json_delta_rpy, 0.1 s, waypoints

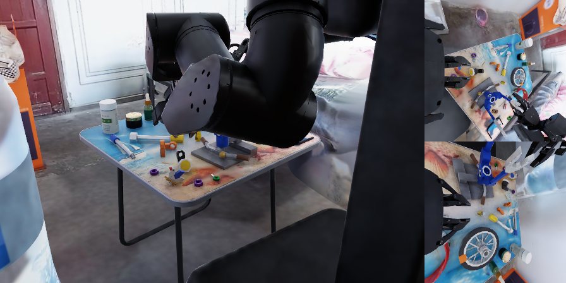R 449 -74 83, 14 58 -80, 98 -19 3, 30. L 302 171 132, 53 -32 -79, -48 -88 4, 27. Camera -349 657 461, 69 -61 -40, -66 -75 0

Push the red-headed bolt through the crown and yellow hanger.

{"right": {"position": {"x": -7.5, "y": -14.9, "z": -0.9}, "rotation": {"roll": 2.3, "pitch": -0.4, "yaw": -3.5}}, "left": {"position": {"x": 17.9, "y": -18.4, "z": -7.5}, "rotation": {"roll": -1.5, "pitch": -1.3, "yaw": -6.2}, "grip": 0.25}}
